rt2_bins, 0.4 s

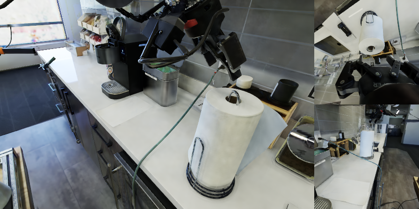R 608 -371 407, 53 -21 -82, 37 93 -1, 88. Camera 263 -571 547, 52 66 -54, 80 -60 2

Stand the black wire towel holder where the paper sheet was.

0 127 128 128 128 128 128 0
